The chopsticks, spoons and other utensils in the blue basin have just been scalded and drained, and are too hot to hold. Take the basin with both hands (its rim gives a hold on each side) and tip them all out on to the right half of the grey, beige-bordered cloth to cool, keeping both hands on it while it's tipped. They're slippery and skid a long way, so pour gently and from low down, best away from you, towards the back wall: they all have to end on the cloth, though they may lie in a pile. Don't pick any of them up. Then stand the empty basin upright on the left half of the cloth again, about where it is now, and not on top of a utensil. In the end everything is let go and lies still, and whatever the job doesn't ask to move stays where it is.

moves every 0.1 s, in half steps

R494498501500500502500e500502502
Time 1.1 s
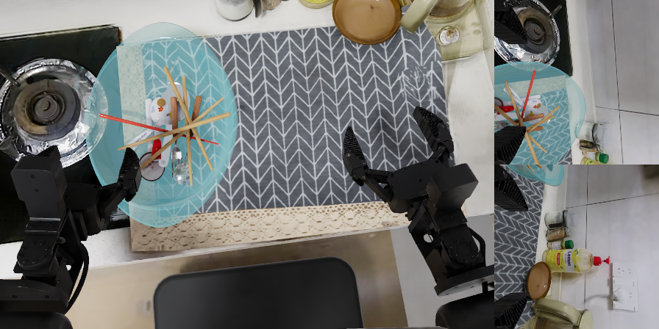C577 R550686319472527592596501529106e587633185 L440688306503559581600499497105e440638172

R479492508503502506500e497508510
R456484516507504515500e494516520
R432478522508504523500e491522529
R415474524509504527500e488528539
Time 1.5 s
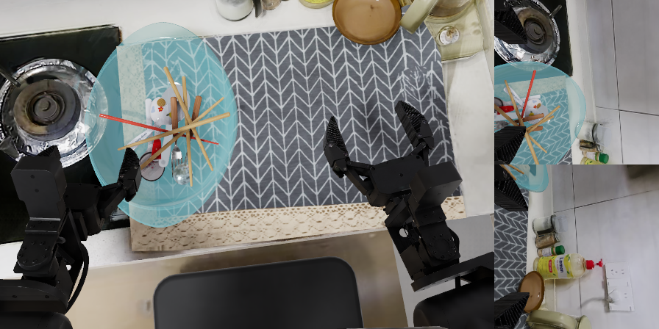C577 R541682323473519594596511526106e586636189 L440688306503559581600499497105e440638172

R403470523509506531500e486530547
R396472518507508535500e483532553
R390474512502506538500e480532558
R391482504501506536500e482530563
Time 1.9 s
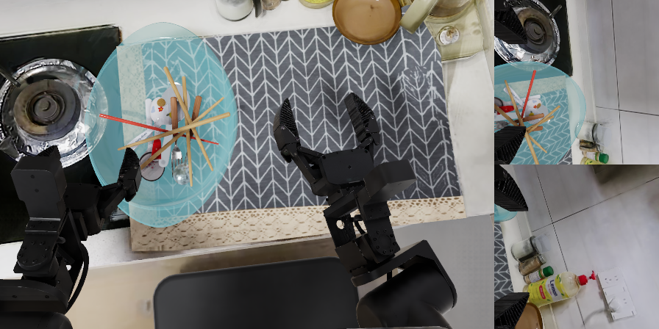C577 R522677326476510597592535519106e582642199 L440688306503559581600499497105e440638172

R396490496497506534500e481528569
R399502486493504531500e481526571
R410512479489504527500e481520571
R422526475486504521500e483516571
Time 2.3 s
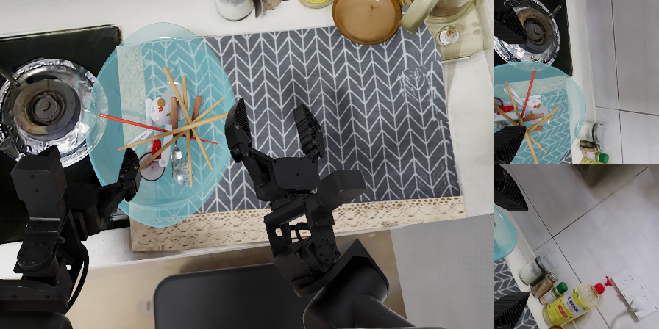C577 R505679323481512597583555510106e578646213 L440688306503559581600499497105e440638172

R438534472485504515500e485512571
R453540469485502509500e488508567
R469544471487502505500e490506563
R484548474488504501500e491502557
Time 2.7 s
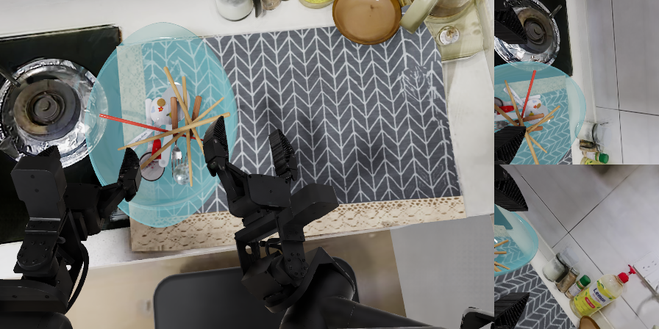C577 R498688317485522596579561498106e576648225 L440688306503559581600499497105e440638172

R496546480488504497500e493500552
R505540484490502495500e496498544
R511532491494502495500e499498536
R513524495496502496500e497498528
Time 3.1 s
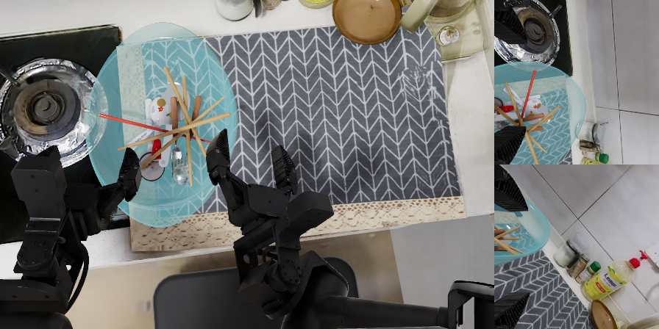C577 R500696314488529595580559492106e575648233 L440688306503559581600499497105e440638172

R506512499e498498518
Re499500508
hold
hold
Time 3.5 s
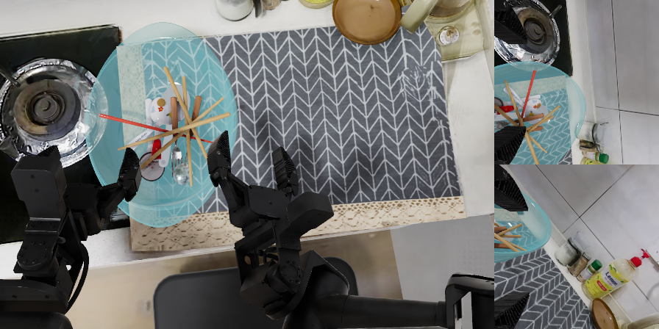C577 R500697314488530595581558492106e575648235 L440688306503559581600499497105e440638172

hold
hold
R500502500500500500460 L492504501503498494460
R500504500500500500460 L484508502503496488460
R496508502500500500460 L467520505504490478460e482496500
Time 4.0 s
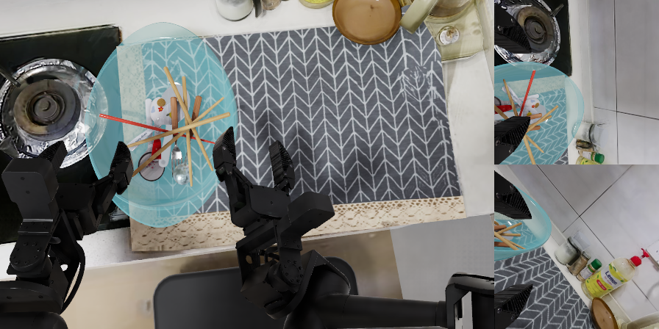C577 R501698314489530595581558492089e575648235 L439688306504557582600495498086e440638172

R490512503500502500460 L455526510509488469460e478498502
R485516505500502500469 L443540513512484461471
R485522507500500502479 L444550517512480453481
R485526509500500500489 L460554520510480455491e497516532
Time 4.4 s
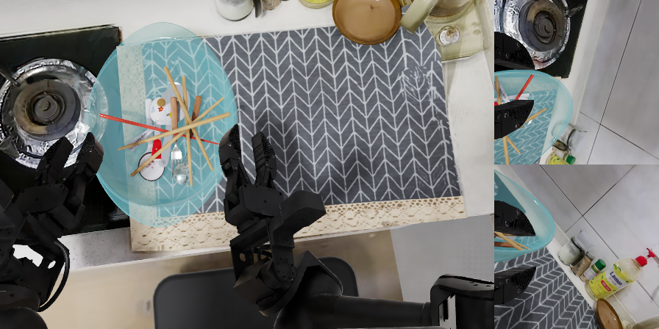C577 R498702315489530595581558492042e569648234 L430696310512546588592461508042e441640175

R483528508 L472556523510482459500e485516535
R483524508 L492554519507490471500
R485524507 L506548519506492476500
R487520507 L512536517506494482500
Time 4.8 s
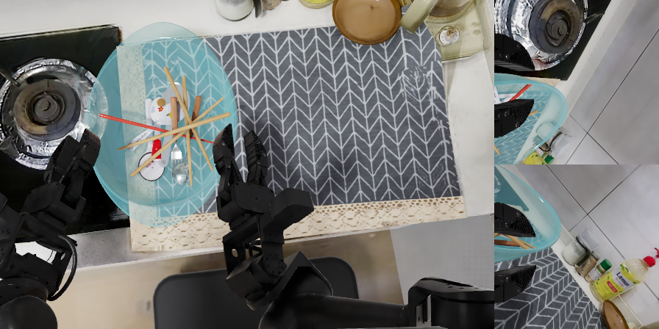C577 R495707317489529595581558492040e562649234 L428706314514538591581443512041e440643181

R489516505 L515530513503496488500e478504518
R494510503500502502491 L511518511501498494492e461496508
R496506500500502502491 L512516505498500500492
R498504498498500500462 L508506503500500500462
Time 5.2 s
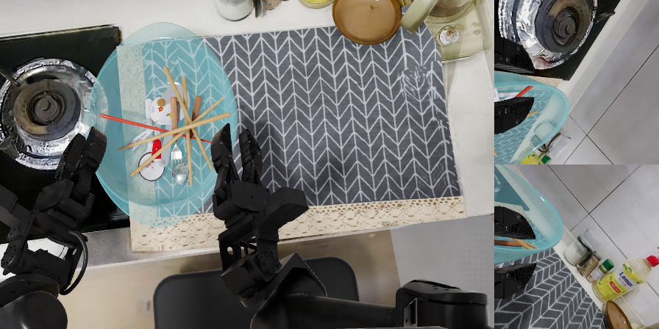C577 R494709318489529595581558491034e559649233 L430709316514537592579440513035e437643184

R498502498498500500466 L502502500500500500466e490498501
R498500500500500500477 L500500500500500500477e490498499
R494498499502498500491 L504498502502502498491
R494498497500498500491 L504498502502500498491
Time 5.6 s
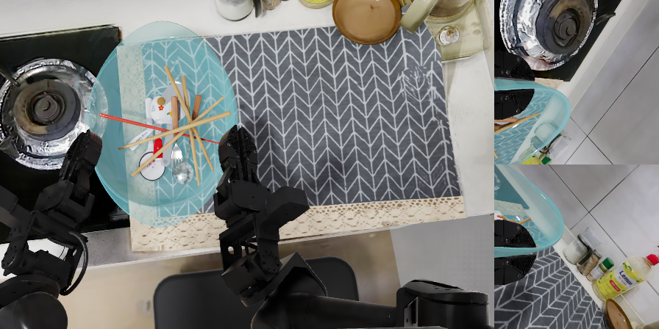C577 R494709318490530595581558490010e559649233 L430710315513537592579440513011e436643184

R496500498500500500491 L504498502500500500491
R494500497 L504498502
R496500498 L504496502
R496500498 L504498500
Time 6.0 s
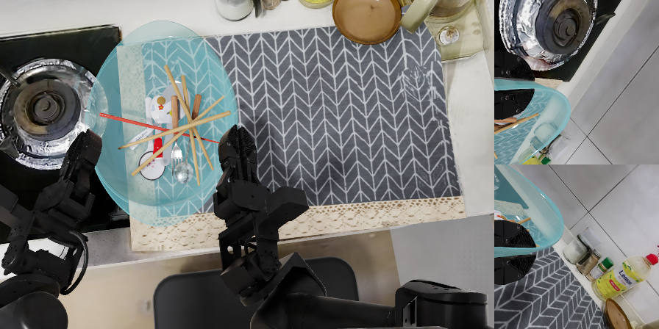C577 R494709318490530595581558490009e559649233 L430710316513538592579440513011e436643183

R496500498 L504498500
R496500498 L504498500
R496500498
R496500498
R496500498
R504488498 L508488499
R514476497 L514476497
R524468496 L526468498
R530466497 L532466497e480486480
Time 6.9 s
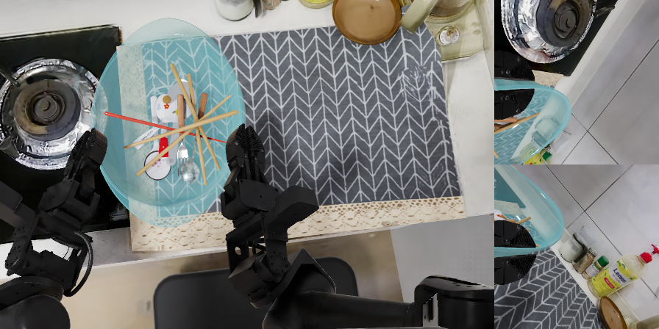C577 R499705317491530595581558490009e566649234 L434706315513538592579440513011e436642181

R543478492500500500492 L545478494e477486484
R550488485498502500492 L553488493498502500491
R567492474496506502492 L569492490494506499491
R579488469494508501492 L581486490494508499491
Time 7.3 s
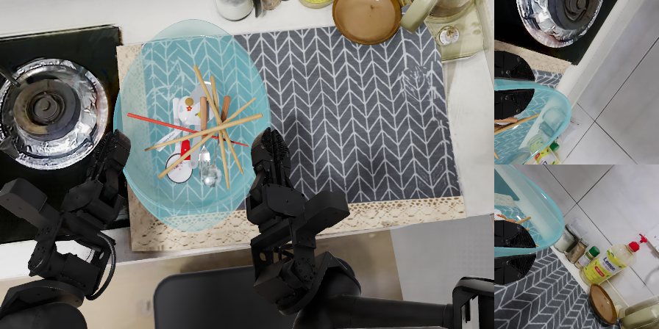C577 R508703315493532595581557487009e577648234 L444703314515540591579440513010e434640179

R588484464492510501492 L591484489492510499491
R592482460490510501492 L595482489490512499491e486496499
R592480459490510501492 L595480489490512499491e482496502
R592478459488512501492 L595480489490512499491
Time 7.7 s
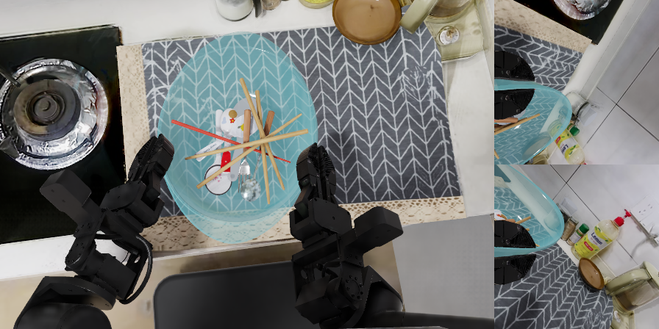C577 R530700306501539592580555475009e594642231 L465701310523548585580441511010e433640178

R584478460486510501492 L589480488488510499491
R578476463486510501492 L584480488488510499491
R582476460482510500492 L588482486482510498491e500510522
R586476458476510500492 L592484483478510498491e501514532
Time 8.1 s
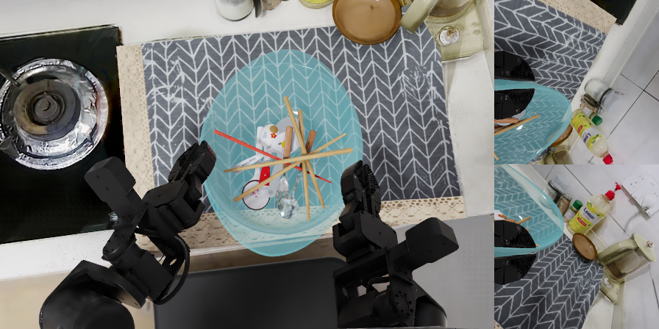C577 R545696299507549587578552464009e607635229 L481699307528557578581442513010e435641180

R586476458472510499492 L594486485476512496491
R584478460470510499492 L592490487472510495491
R575480469472510499492 L583492492474508498491
R567480476476508500492e552434499 L575492497476508496491e520522562
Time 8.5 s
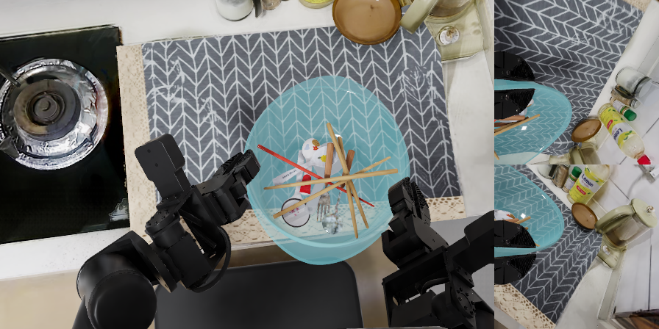C577 R564693290514568572575540448009e622620230 L501699302535572560581445519010e441646189

R546486484482506500492e537450495 L554496501482506496491e497514556
R531488491488504501492 L538496504490504497491
R512494497494502501492 L518498504
R502496500 L506498505e497502510
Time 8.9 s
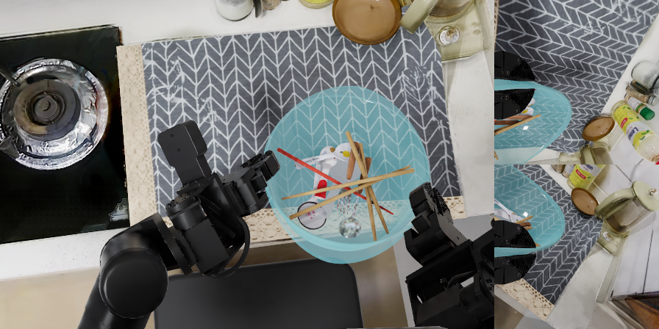C577 R570691288516573567574535443008e627613230 L507699302537575554581445521010e441648196

R498496502 L500498504e493500507
R498496502 L500498504
L500498502
L500496502
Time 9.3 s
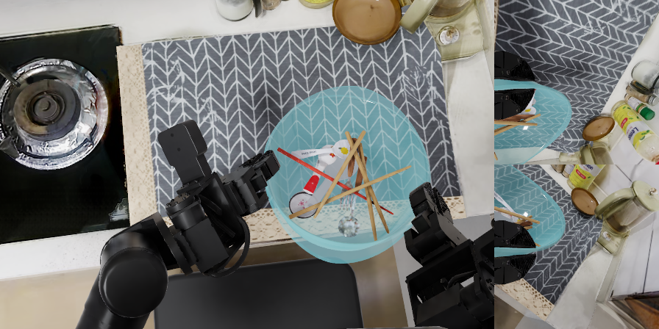C577 R570691288516573566574535443008e627613230 L507699302537575554581445521010e440648197

L500496502
L500498502
hold
hold
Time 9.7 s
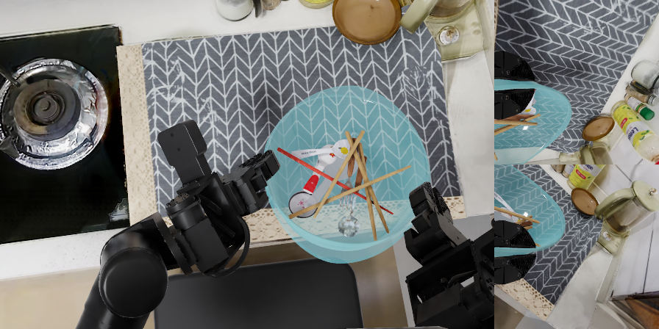C577 R570691288516573566574536443008e627613230 L507699302537575554581445521010e440648197

R501498494494502501492 L505500494494500499491
R503498486488502501492 L507502487488500501491
R508492479480502500492 L512502481480502500491e493504531
R510488475474504502492 L514502475472504499491e488504543
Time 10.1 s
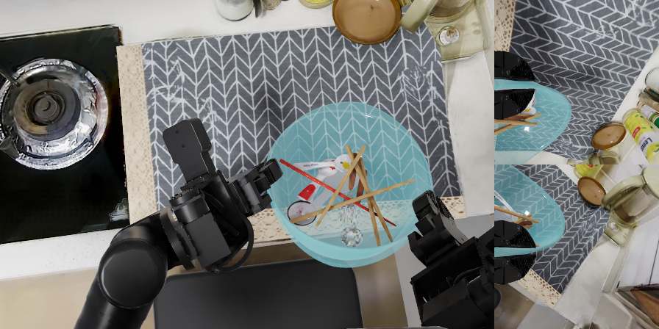C577 R571691283517581556573528438008e629609232 L509700297537582544582449527010e440648200

R512484477472504501492 L516500475472504499491
R512482481472502501492 L516498477472502499491
R509480487476502502492 L512496479474500500491e494502540
R505478494480500502492 L507492485480500500491e480500538
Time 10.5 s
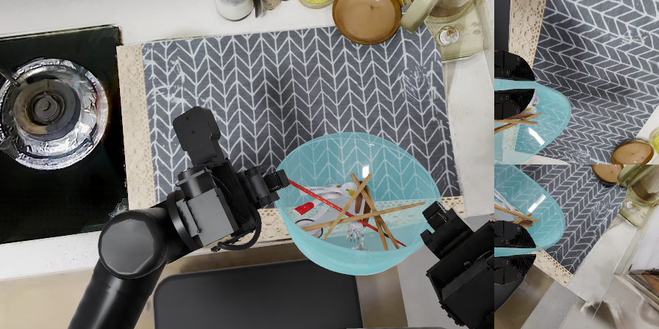C577 R574689278517591538572515432008e633600236 L511700292537589526582455535011e440649208

R498480496482500502492 L502492484482500500491
R496480498484500500493 L498494484482500500491
R496480502486500501493 L499492488482500500491e481496532
R497478506488500501493 L499488492484498500491e472494538
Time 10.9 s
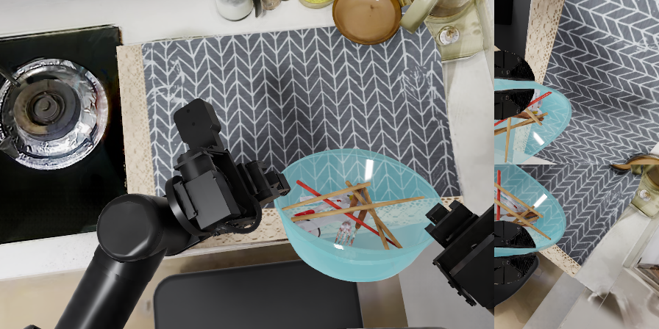C577 R573686276517595525572506431008e634595239 L511698288537592514582461541011e438649214

R497478506488500501493 L499488492486500501491
R497478506488500501493 L501490494486500501490
R499480510490500501493 L500490498488500501491e483494535
R499482512492500501493 L500490500488500501491e474490540
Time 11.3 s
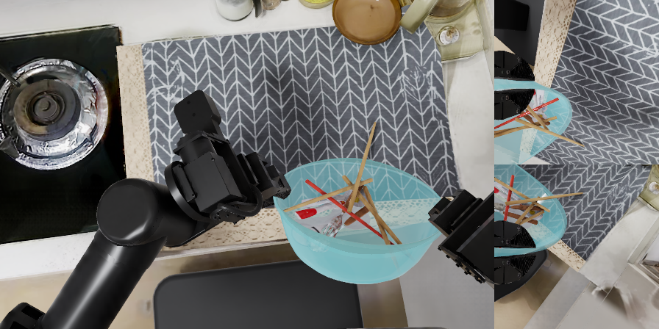C577 R573683276516597516572499430008e635591241 L511696287537593504582465545011e435648220

R499482514492500501493 L500490502488500501491
R498482518490500501493 L502490504488500501491
R500482522492500501493 L501490506490500501491e471484550
R502484524494500503493 L501490510490500501491
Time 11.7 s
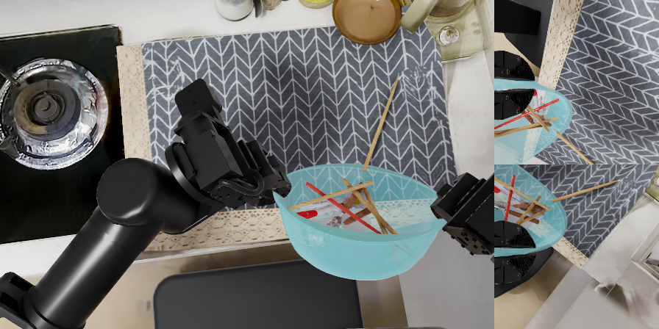C577 R573681277515599507572494431008e635588243 L511694287536593496583470548011e431645228

R504486526494500503493 L503488510492498503491
R505488529494498503493 L505488511492498503491e477476554
R505490529492498503493 L505486511490498503490e477472556
R505488529492498503493 L505486513490498503490
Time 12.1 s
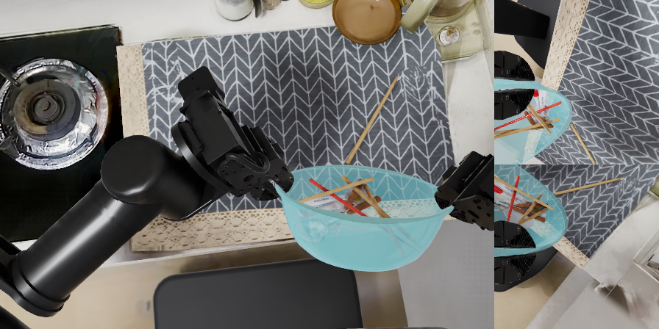C577 R575679281513599500573490432008e635584244 L511692289534593490582476551011e427640239

R505490529492498503493 L505486513489498505491
R507490529491498505493 L507486513489498505490e491470555
R505490531489500505493 L505486515490500503490
R505490533490500503493 L504486516488500503491
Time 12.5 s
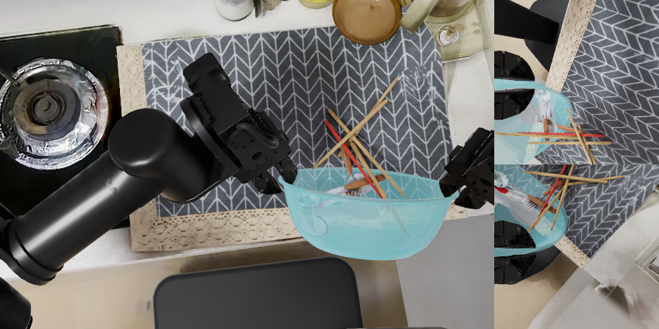C577 R576678285511599491575486435008e635583245 L512689290532593481582483554011e426635248

R505490537488500503493 L504486520485498505491e503462558
R504490539485500505493 L504486524484498504491
R504490539485500505493 L504486526484498504491
R503492536485502505493 L504488524484498504491e513460551
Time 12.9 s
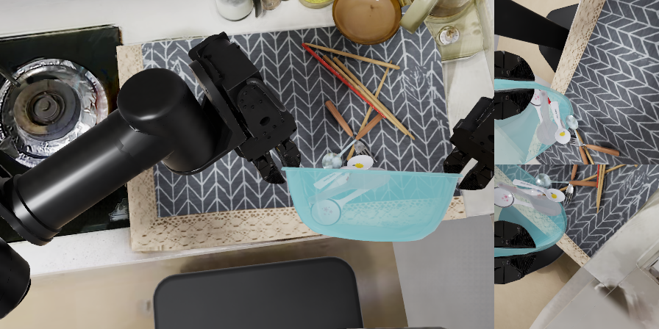C577 R577677290509598480576480438008e633588249 L513687294530591470582492556010e428628258

R501494532485502505493 L502488520485498505491
R501494528485502505493 L500490518488500503491
R500496520488502503493 L503492510488500503491
R500496518488500503493 L501494508488498503491
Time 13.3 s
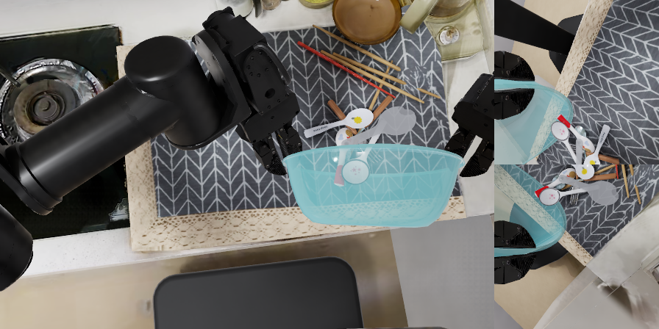C577 R578677294507595470576476440008e631591253 L514685296528588462582499557010e431623265

R501496508490500503493 L502494500490498503491
R500496502492502503493 L502496496490500503491
R499498488492502503493 L502494484492500501491
R500496480494500501493 L500494476496500502491
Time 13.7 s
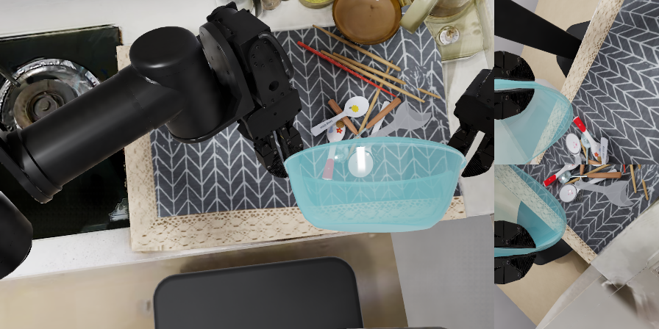C577 R578676293505593464577473442008e630589256 L514684294526586456582505558010e431620268

R499494470496500502493 L501492466496500502491
R499494464496502504493 L502490462
R499494470 L501492468496500502491
R500496476 L502494474
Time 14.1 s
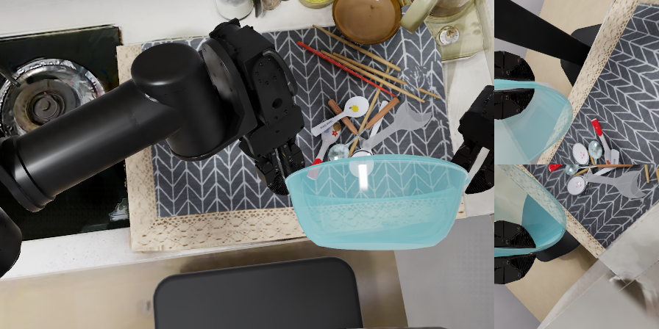C577 R578676287504592462577473443008e632587254 L514683287525585454582507557010e429621267

R499498490 L501496488
R498498498
hold
hold
R499484494504500502493 L500480496504498500491
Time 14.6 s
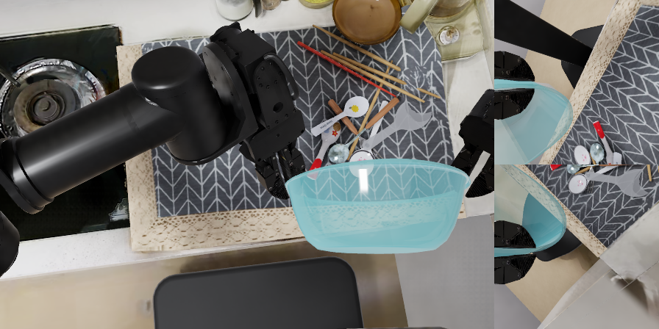C577 R578675286504592462577473443008e632586253 L514683286525585453582508557010e428621266

R501470488508500505493 L503462490510498503491
R502458480516502505493 L503446486518500506491
R498452476522502506493 L500440482524500506491
R493466485526500504493 L497458494526500502491
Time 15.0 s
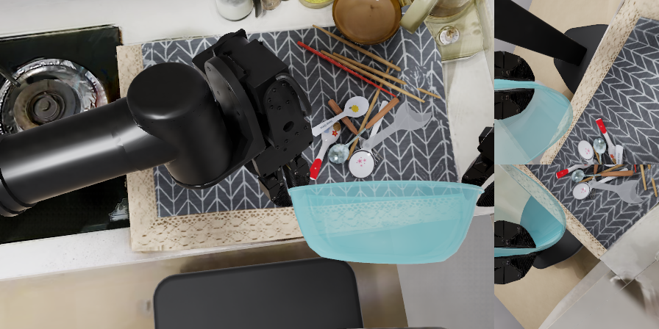C577 R579669282501596471578482440008e636577244 L514674283522590463581505559010e424617267

R490482499526500502492 L493478507528502501491
R484496521530500501492 L487494529532500501491e471468507
R480506536534500501492 L484502545536500499491e469460509
R478514544536500503492 L479508556540500502491
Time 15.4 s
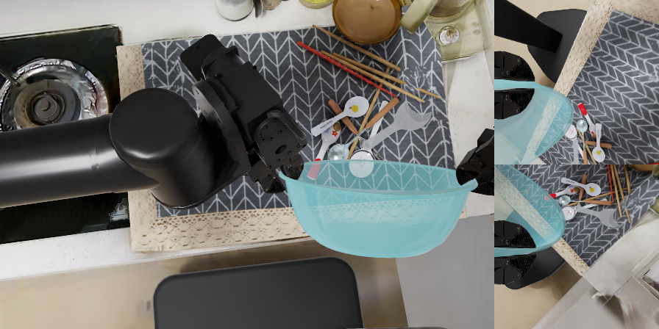C577 R576668289500600499579499438008e637572238 L511672289522597488580489558010e418611268

R478520544536500503492 L478514558540500502491
R475526536536500501492 L477520548540500502492
R469532527538500502492 L472522538540498502492e473482493
R458540518538498504492 L460526524540498504492e465484485
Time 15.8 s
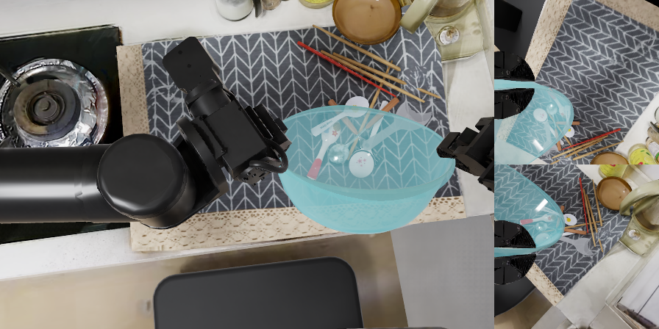C577 R571672299499595530579519442009e637576239 L506676300521596518580472553010e412609266

R447544513536496505492 L448528521542498504492
R435552510534496505492 L436536516542496504492
R427558511536494505492 L430542515540494504492
R421562511532494505492 L422544513536494503492
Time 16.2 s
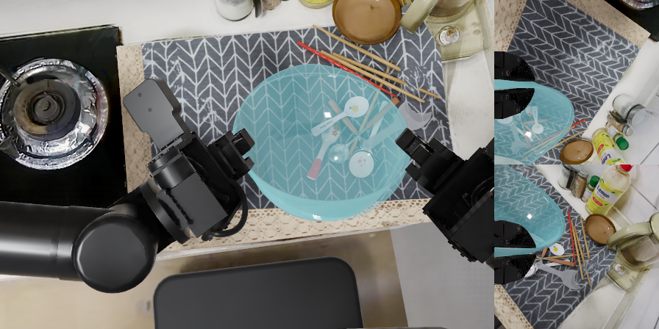C577 R558680306495581558581538454008e632595246 L493683305518586548579459545009e403610258

R414560514530496503492 L416542516536496503492
R398552518528496503492 L400536519534496503492
R384548519526496502492 L386534517530494503492e442502414
R376540520524496502492 L376530518528494503492e444496408
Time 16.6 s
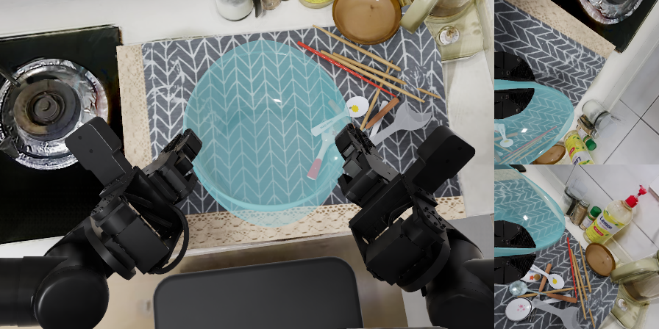C577 R540688311492568573581547466008e619618250 L475689308515574565579451537009e394611245

R372538520522496502492 L374528518526494502492
R376534520522496502492 L376524518526494502492
R380534521522496502492 L380526519524496502492
R398538516520498502492 L400530517522498502492
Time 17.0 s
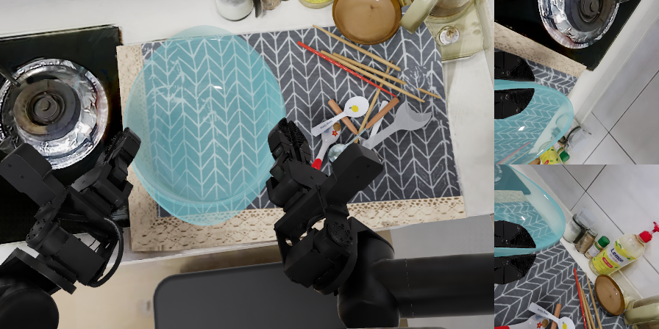C577 R512695316488553584582553478008e593638251 L447697312512560579578445530009e386608230

R416540514520500502492 L416534516522498502492e499516466
R431546512518500502492 L430538515522498502492e508528475
R437548512516500500493 L436540514520498502492
R455540508512502499493 L457534512514500501492
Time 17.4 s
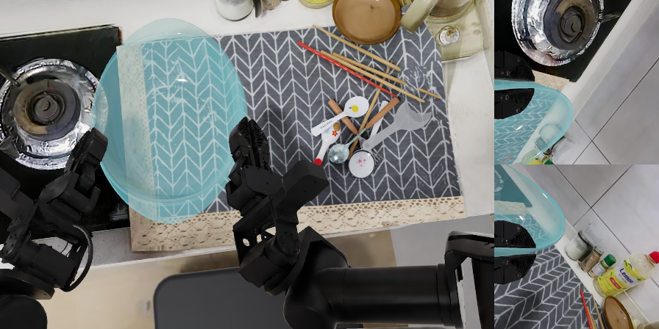C577 R498703319487541590582556487008e575645246 L433705314510549587578442523009e387613226

R471532505508502501493 L473526509510500501492
R490524503 L491518507
R500520500 L501514506
R502516500 L503508506
